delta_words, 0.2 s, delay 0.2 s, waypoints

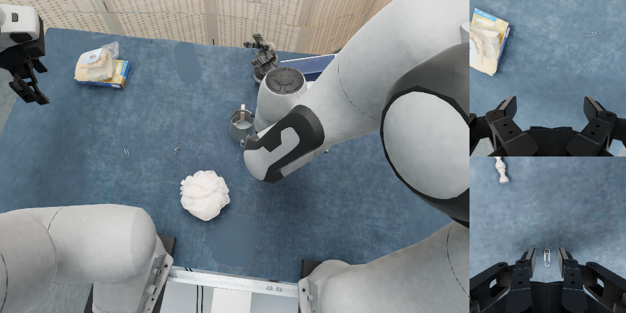R 88 784 326, 0 100 0, -33 0 -95, 30. L -451 597 412, 0 100 0, 27 0 -96, 85. Camera 815, 0 93 36, 100 0 0

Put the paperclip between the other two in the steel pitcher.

R right 1 tipaway 0 open 1 L left 14 up 2 tipaway 0 open 1
